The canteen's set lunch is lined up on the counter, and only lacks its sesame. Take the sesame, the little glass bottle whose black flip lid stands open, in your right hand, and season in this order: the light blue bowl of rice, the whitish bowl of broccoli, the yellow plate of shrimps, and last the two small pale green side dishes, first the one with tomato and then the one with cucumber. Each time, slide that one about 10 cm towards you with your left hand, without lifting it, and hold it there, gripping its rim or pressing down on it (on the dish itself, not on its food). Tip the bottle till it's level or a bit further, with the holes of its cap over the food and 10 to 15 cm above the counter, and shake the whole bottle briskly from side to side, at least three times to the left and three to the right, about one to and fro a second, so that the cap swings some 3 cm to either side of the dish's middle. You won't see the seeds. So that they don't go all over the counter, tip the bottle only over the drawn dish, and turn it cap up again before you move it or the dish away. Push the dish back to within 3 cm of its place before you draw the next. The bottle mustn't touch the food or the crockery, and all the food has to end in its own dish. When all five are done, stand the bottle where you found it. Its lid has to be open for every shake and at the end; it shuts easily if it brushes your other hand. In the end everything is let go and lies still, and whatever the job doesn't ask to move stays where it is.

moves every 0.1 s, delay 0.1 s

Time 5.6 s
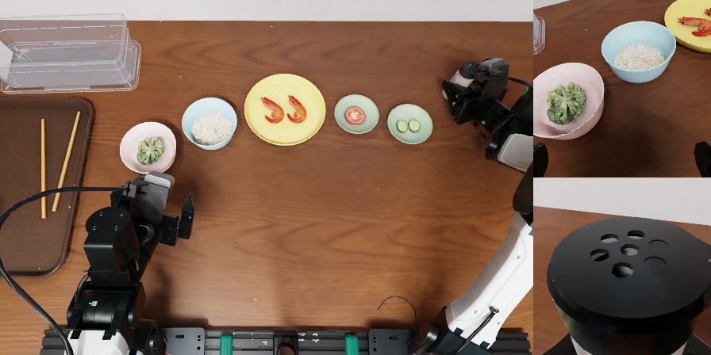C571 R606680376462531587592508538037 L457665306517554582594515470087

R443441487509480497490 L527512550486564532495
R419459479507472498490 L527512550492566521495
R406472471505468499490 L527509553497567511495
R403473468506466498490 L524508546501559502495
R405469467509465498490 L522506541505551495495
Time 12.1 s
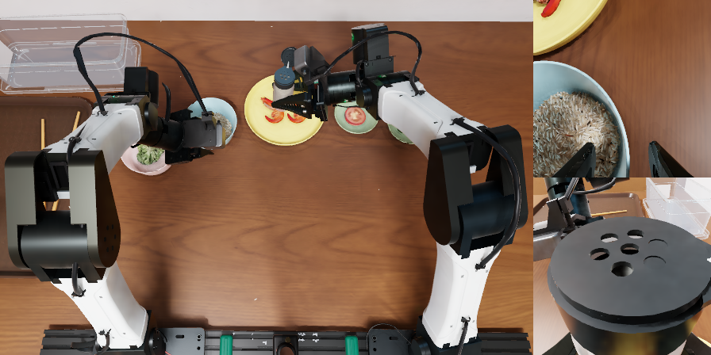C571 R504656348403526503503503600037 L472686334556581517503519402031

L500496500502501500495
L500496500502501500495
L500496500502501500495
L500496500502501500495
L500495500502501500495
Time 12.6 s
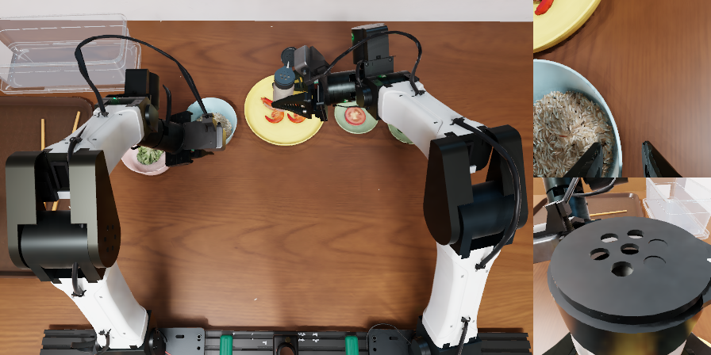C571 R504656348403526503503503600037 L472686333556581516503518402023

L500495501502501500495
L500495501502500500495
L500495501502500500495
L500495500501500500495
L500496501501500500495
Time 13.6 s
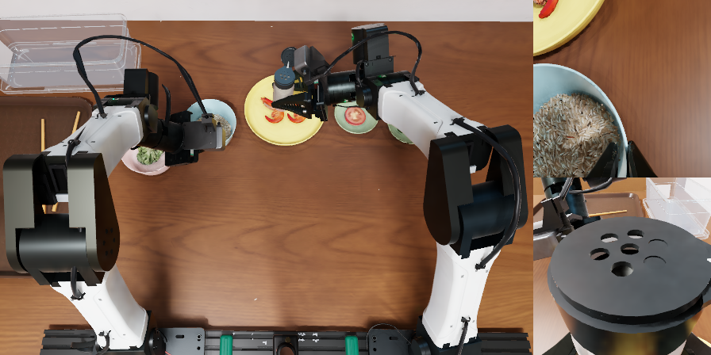C571 R504656348403526503503503600037 L472685333556581518503520402005

hold
R494501499 L500499497500500500508
R488501497 L500498492
R464502492499499500490 L500498480
R439504486497498500490 L500498471
R417506479495497499490 L500499464
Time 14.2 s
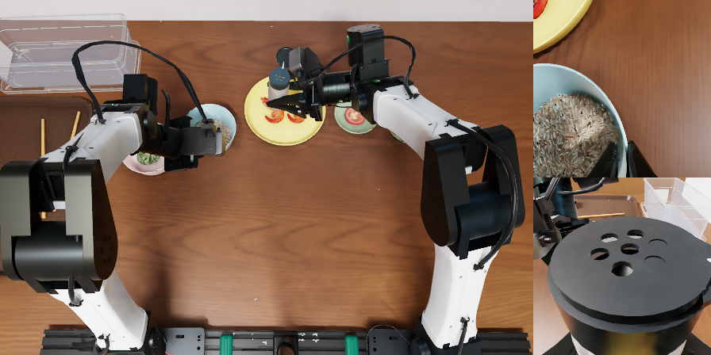C571 R499656348403524503503497600037 L472685329556581517503519402005

R411513478491499498490 L500499461
R423520486490501497490 L500500462
R434521495491504497490 L501500464
R458514505494505497490 L500501474
R474507509496506498490 L500501482
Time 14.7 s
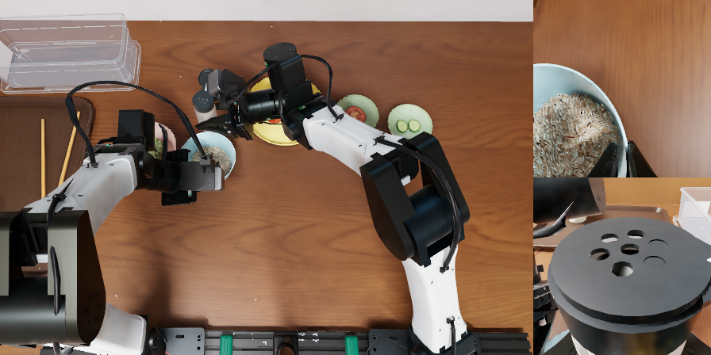C571 R467658337403524495495500600037 L473685312556581517503519402005

R487504511498505499490 L500502492
R492505511498504499490 L500504497
R493506509 L500503501
R493506507 L500502501
R493506506 L500502500
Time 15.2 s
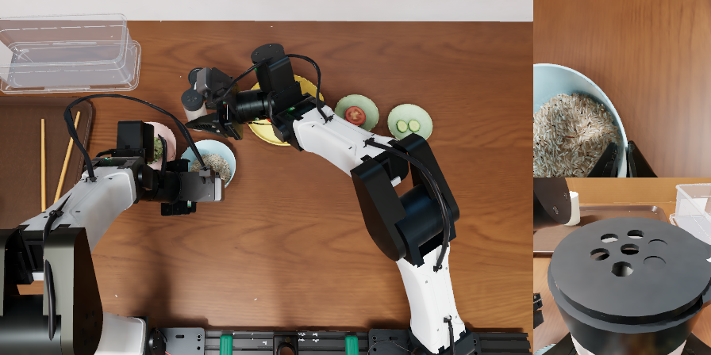C571 R463658338403525497498502600037 L473685308556581518503520402005

R493506506
R494506504 L500502500
R496503502
R498500501
R499498501
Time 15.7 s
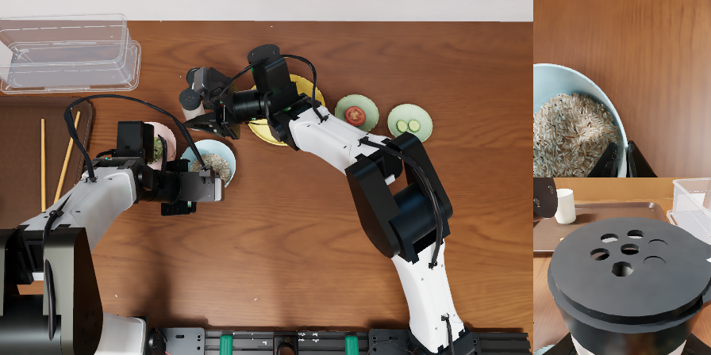C571 R462660339403526499499503600037 L473685308556581518503520402005

hold
hold
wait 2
R500501500504499501490 L500500500
R500501500508498502490 L500499500
R500501500524496504490
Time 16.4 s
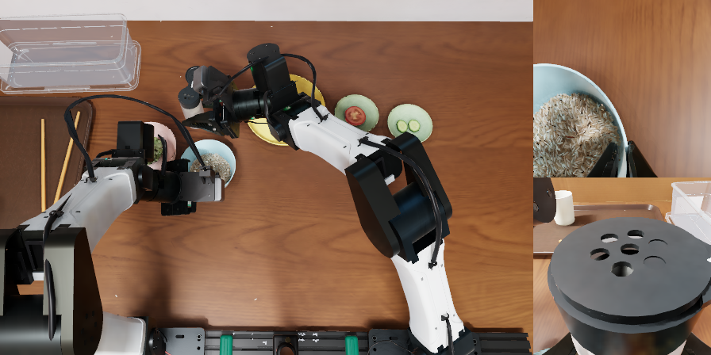C571 R462659340403525499499501600037 L473685308556581518503520402005

R501503499537494506490
R502508497549492507490
R503516495554492506490
R504521494557491506490
R504521493559490506490
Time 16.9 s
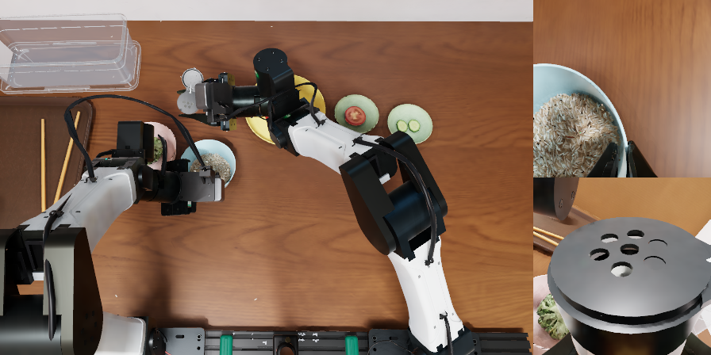C571 R460654342401510503497445584037 L473685308556581518503520402005

R505519493560490506490
R506517494561491507490
R506513495558491507490
R505509497555492507490
R494500503542494506490
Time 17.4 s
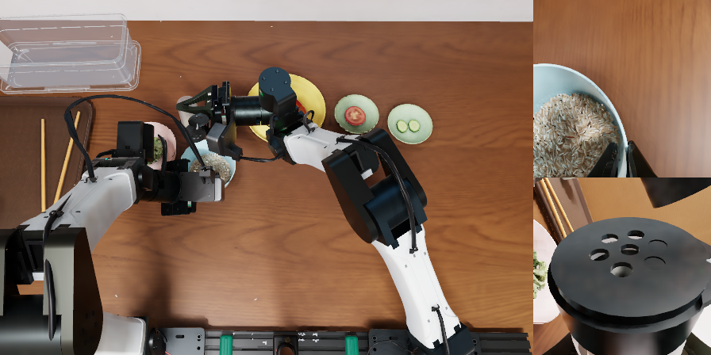C571 R459659339400499493499403522037 L473685308556581518503520402005

R483495509530496505490
R505486503518499503490 L500499502
R530481493509500501490 L500499502
R544489487504500500490
R550485489505500501490
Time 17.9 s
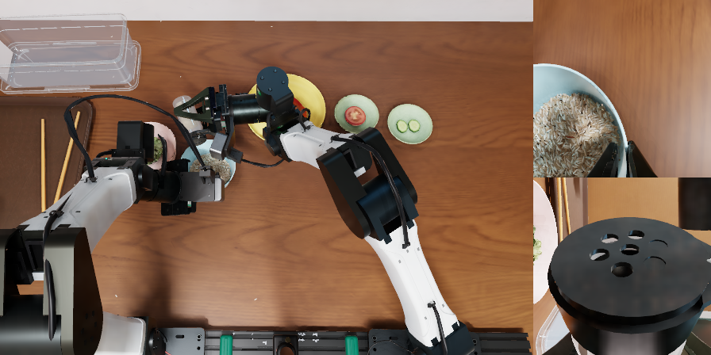C571 R459660338401498487503400494037 L473685308556581518502520402005

R524491500504501501490
R496502506
R466501511
R446503515
R459498510
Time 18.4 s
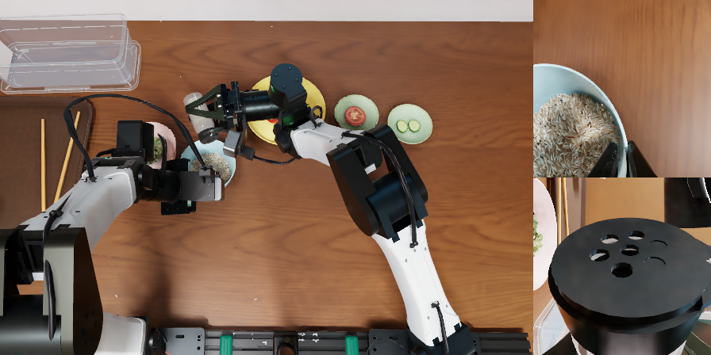C571 R461658340401497485504401491037 L473685309556581518502520402005

R481488506502503500490
R521482501502504501490
R548479498502505501490
R559484495502504501490
R558483496502503501490
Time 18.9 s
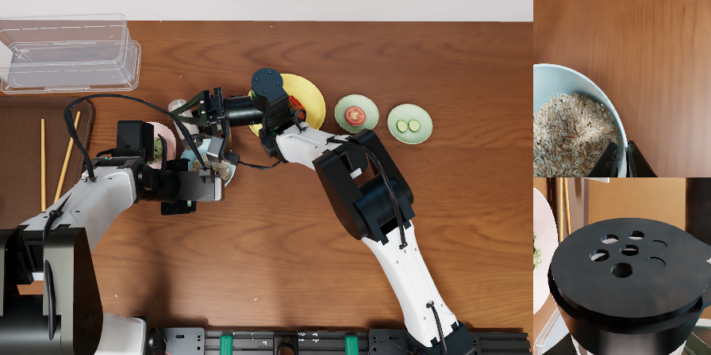C571 R458660337401498486504400491037 L473685309556581518502520402005

R525493500
R493504503
R464503509
R445505514
R459498510
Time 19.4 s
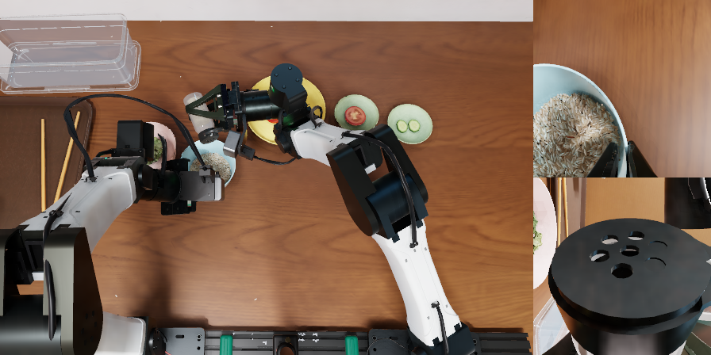C571 R461658340401497485505401490037 L473685309556581518502520402005

R481488507501503500490
R521481502502504501490
R549479498502505501490
R559484495501504501490
R558483496502503501490
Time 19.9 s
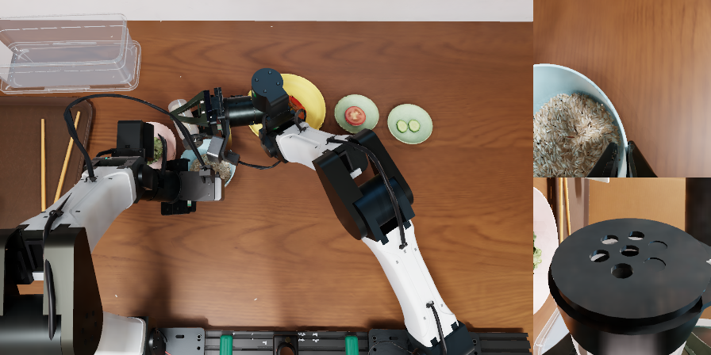C571 R459660337401498485504400491037 L473685309556581518502520402005

R524493500
R493504502
R464502509
R445505514
R459498510
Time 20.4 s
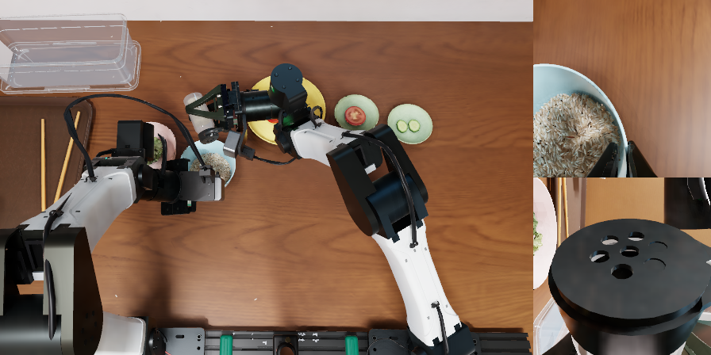C571 R461658340401497485505401490037 L473685309556581518502520402005

R481488507501503500490
R518482503502504501490
R544479499502505501490
R552488497501504500490
R550490498502503501490
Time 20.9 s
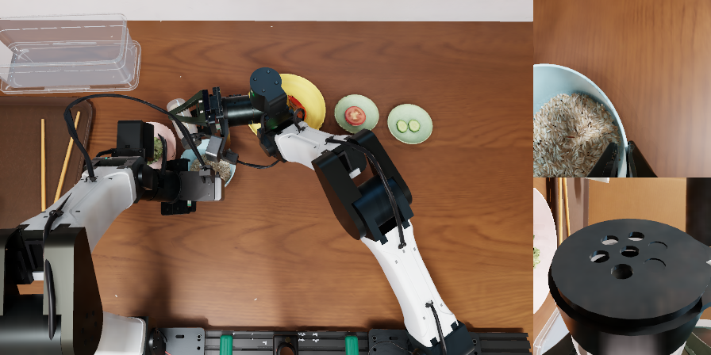C571 R457660337401498485503400492037 L473685309556581518502520402005

R532490498502502501490
R518492496
R510487497
R507483498
R507483498
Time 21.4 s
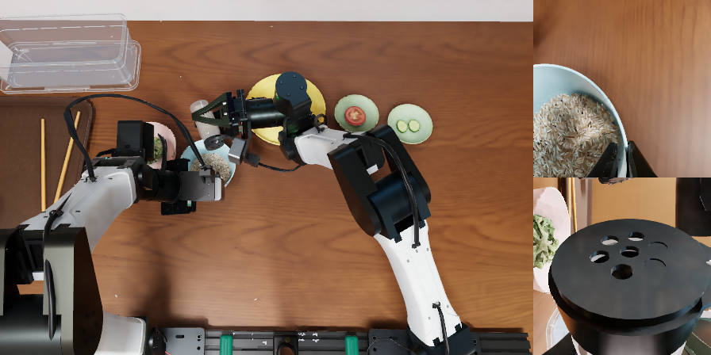C571 R466661337401498487503400491037 L473685309556581518502520402005

R507483499
R506484500
R505489502
R504497502
R503503502
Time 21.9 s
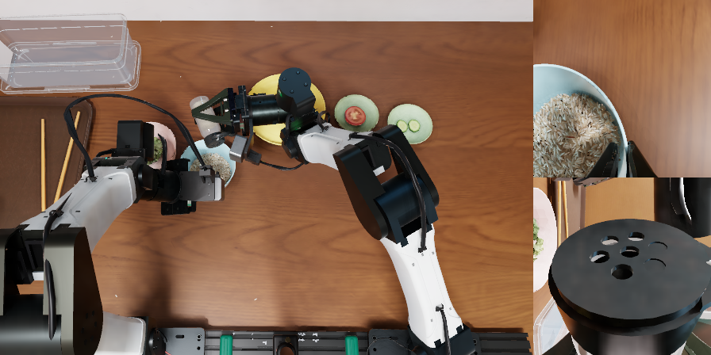C571 R467656337401497487505401489037 L473685309556581518502520402005

R501503501
hold
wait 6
R499497499496500499490
R498493499492501499490
R494484500477503496490
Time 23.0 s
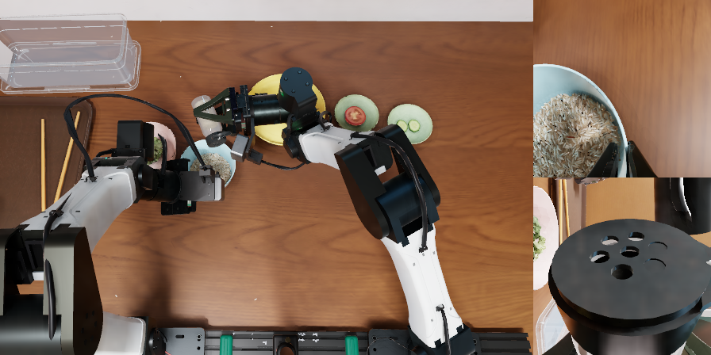C571 R468657337401497488504400492037 L473685309556581518502520402005

R490476501463505493490
R486471504453508492490
R483471505448510492490
R480480503443511492490
R479484504442511491490
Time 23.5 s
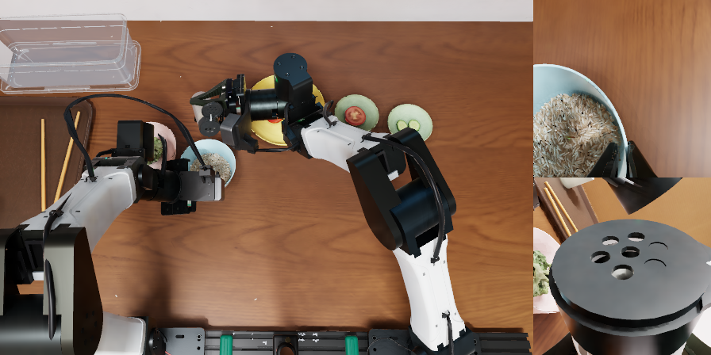C571 R466654339400507495492412546037 L473685309556581518502520402005

R483483505441512492490
R486479505443512492490
R490479503447511493490
R490480500451510494490
R495481503465509497490
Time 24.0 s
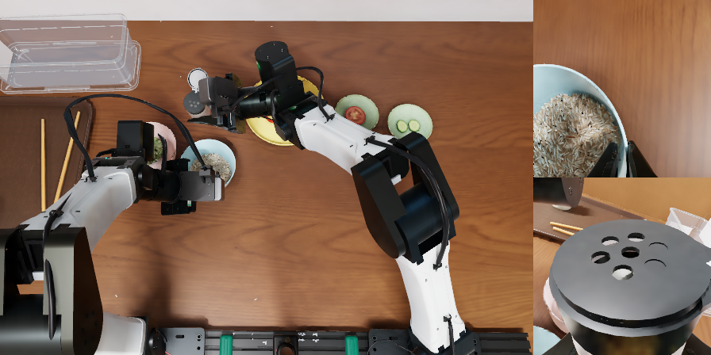C571 R464657340403524500494476597037 L473685309556581518502520402005

R500482508477508500490
R514480526490511502490 L500497506
R526479543497515502490 L500495512
R533478551501516502490 L500496526
R532480551503515502490 L500499536
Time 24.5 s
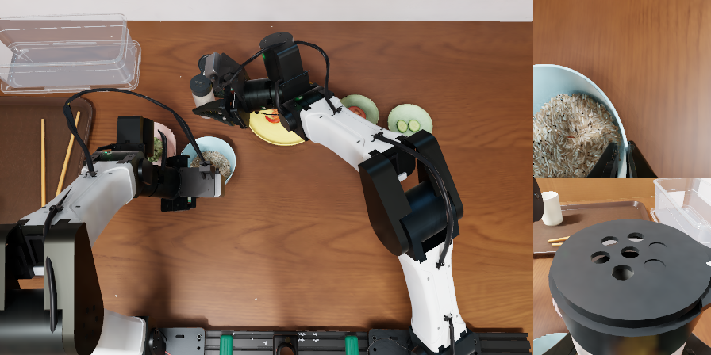C571 R469656347404527507508505600037 L473684311556581517502519402005

R518484532503509501490 L500501543
R504489516502504501490 L500500545
R497494506 L500499542
R495495503 L500499538
R495495503 L501500527
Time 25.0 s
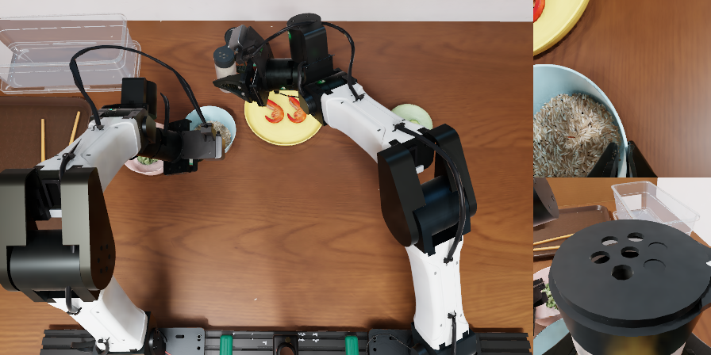C571 R477653358405527518520504598037 L472684330556581518502520402005

R495495503 L501501518
R494495503 L501501508
R495498502 L501501503
R497502501 L501501502500500500522
R497506500 L501500503500500500522
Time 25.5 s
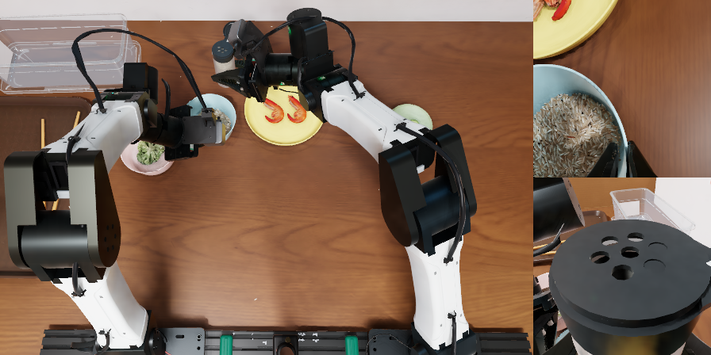C571 R477650359405525519520502598037 L472684336556581519502521402010

R498506499 L501501502499500500512
R498507499 L500503500
R498507499 L500505498
R498505499 L500505498
R498502499 L500505498
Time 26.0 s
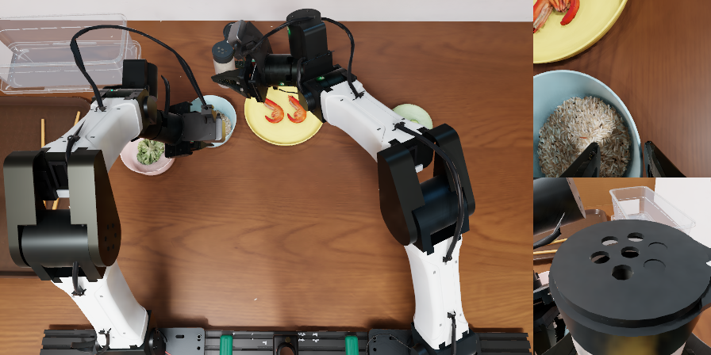C571 R477651359405526519520503598037 L472683337557580519502522402026

R499499499 L500505498
R499499499 L500504498
L500503498
L500503499
L500502499
L500502499
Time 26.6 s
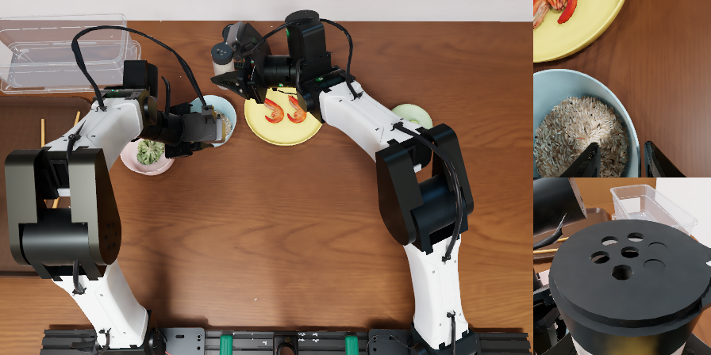C571 R476652359405526518520503598037 L472684337557580519502521402026

hold
hold
L499492499500500501509
L499483500500500501509
L500470501
L500458504504500500500
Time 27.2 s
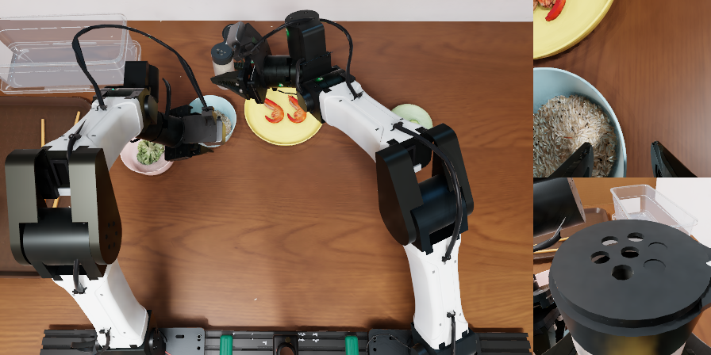C571 R476652359405526518520503598037 L472683335556581515502516401035

L498451502505497501500
L495446503506494501500
L485446501503481503500
L475448499499468505500
L464455496496455504500
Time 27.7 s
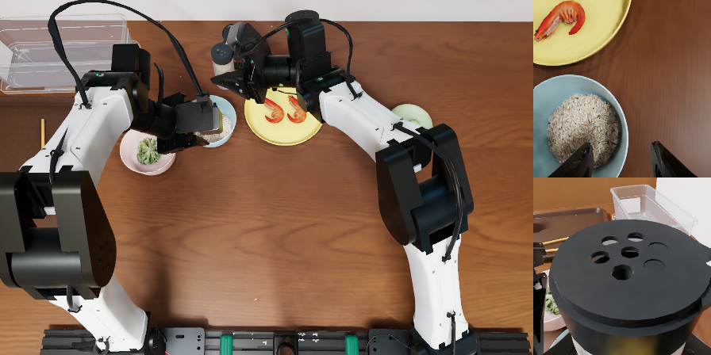C571 R476652359405526518520503598037 L471669334553583518511515402035

L458466492493446503500
L451481489493439499500
L449490490494436497500
L449498488496434493500
L449503488499433491500
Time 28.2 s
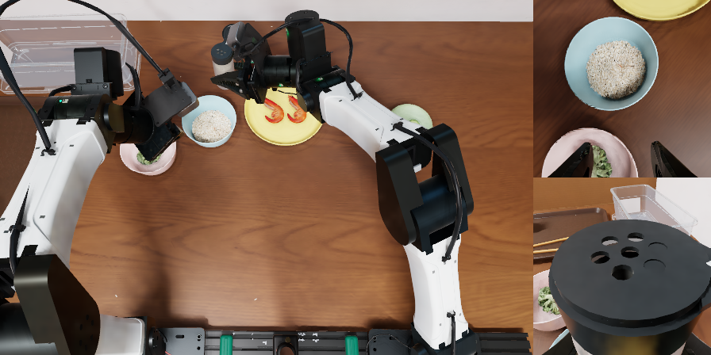C571 R476652359405526518520503598037 L458659331532585542568511427035

L448512487503432487500
L447518486506432485500
L448527484509433482500
L448532483511433480500
L453533483512441481500
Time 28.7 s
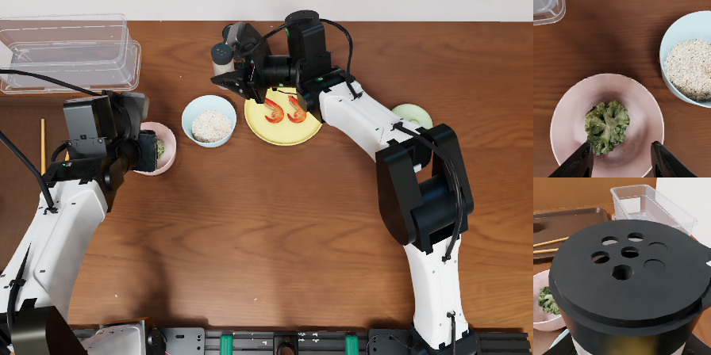C571 R476652359405526518520503598037 L442667328502577564600499498035

L457532484512448482500
L467522487509462487500
L475519488505473491500
L482511490502483496500
L485506492501489499500
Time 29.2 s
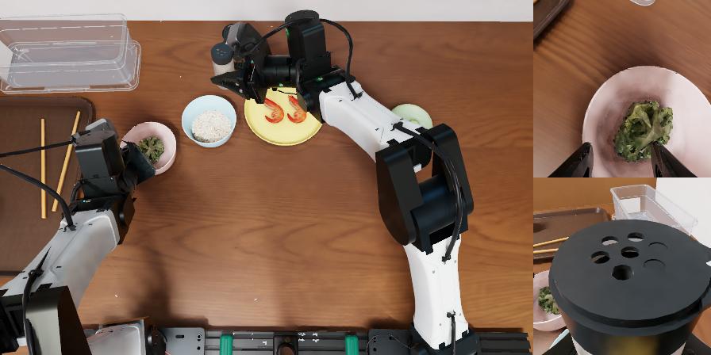C571 R476652359405526518520503598037 L433677326483569570587478544035

L488502493501493500500
L489502494500495501500
L489502494500495502500
L490502495500496502500
L492501495500497502500
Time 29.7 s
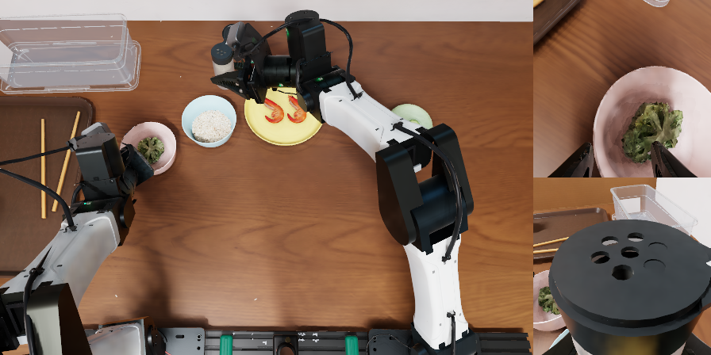C571 R476652359405526518520503598037 L431677325480569569584476548035

L495500497
L497498499
L499497500
L499497501
L500497501
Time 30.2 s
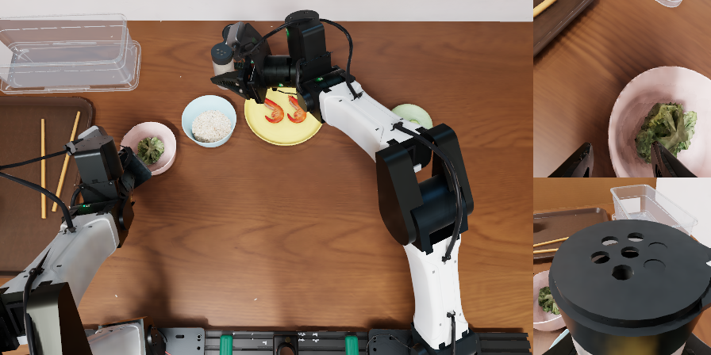C571 R476652359405526518520503598037 L430678324477569568583478550035

L500497501
L501498501
L501498501
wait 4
L498504505
L496507509
L495514511
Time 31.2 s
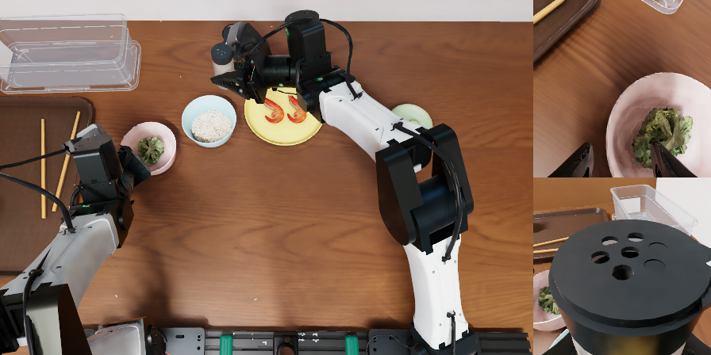C571 R476652359405526518520503598037 L429677325477568570583477550035

L495519512
L496516511
L498512511
L499508510
L500507509
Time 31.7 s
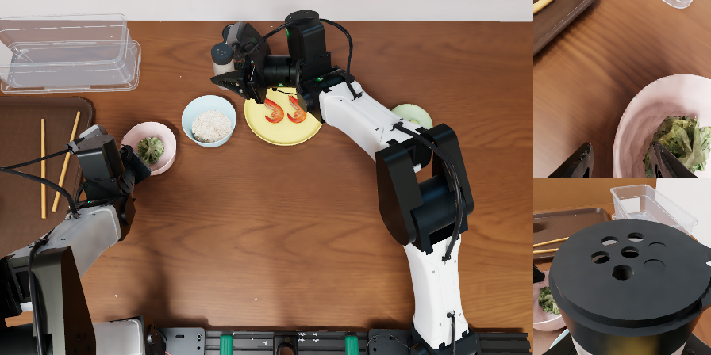C571 R476652359405526518520503598037 L428683327476569569583478551035

L500504507
L500503506
L500502506
L500502506
L500502506
L500502506
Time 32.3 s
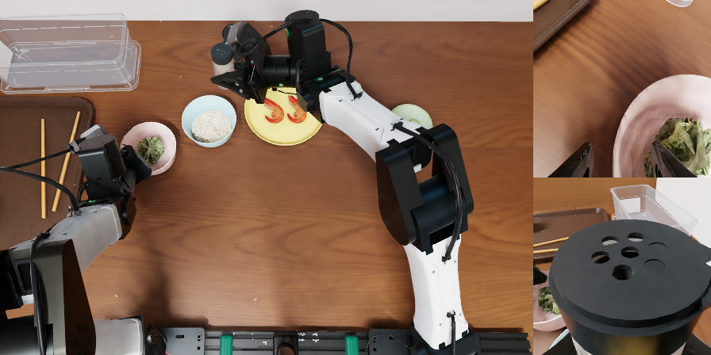C571 R476652359405526518520503598037 L427684327476569569583478551035

L500501506
L500499504
L500499503
hold
hold
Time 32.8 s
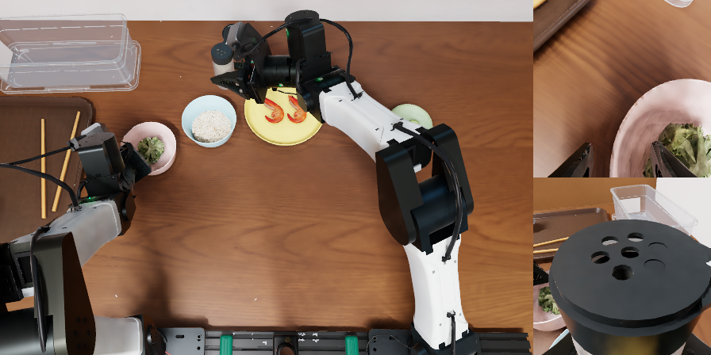C571 R476652359405526518520503598037 L427684329477569569583478551035

hold
hold
L498501498500499499495
L495502496500499499495
L496501497500500500495
L498502497500500500495
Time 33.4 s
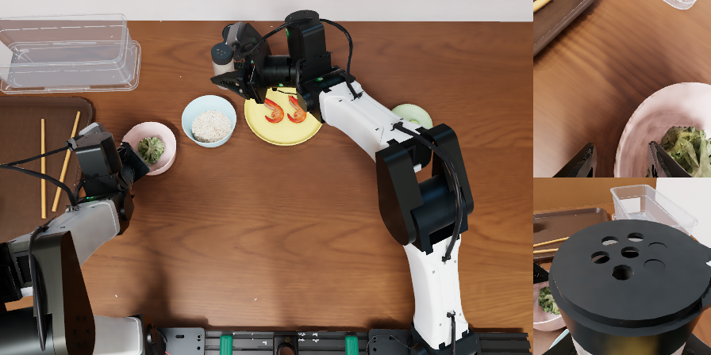C571 R476652359405526518520503598037 L426684329477569569583477551030

L501502497500501500495
L501503496499500500495
L501504495499500500495
L501504496499500500495
L501504495498500500495
